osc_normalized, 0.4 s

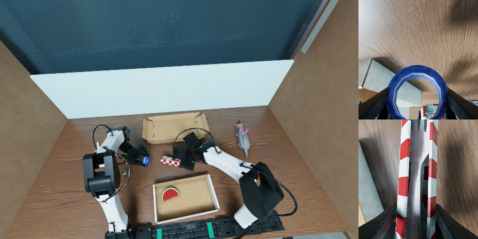R 295 -14 103, 15 48 -86, 95 -32 -1, 36. L 330 184 92, -20 -54 -82, 95 -30 -3, 52. Camera -45 9 872, 65 -4 -76, -8 -100 -2

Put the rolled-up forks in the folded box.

[-0.001, 0.001, 0.002, -0.003, -0.010, -0.001, 1.00, -0.024, -0.178, -0.011, -0.004, 0.007, -0.015, 0.77]
